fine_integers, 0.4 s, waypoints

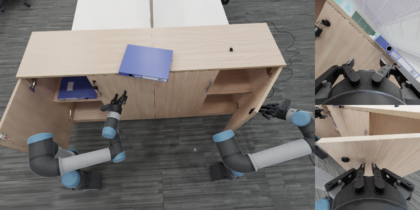R 323 -710 -101, 56 54 -62, 69 -72 0, 24. L 480 202 -69, 98 -22 -4, -14 -73 67, 84. Camera -119 -3 948, 44 -3 -90, -6 -100 0
32308,-70950,-10122,-23823,-9578,-11489,2366,48014,20224,-6861,18348,4806,16240,8411

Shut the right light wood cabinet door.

39387,-63860,-10071,-24841,-8106,-11902,2358,48503,10351,-660,15067,8550,12434,8451
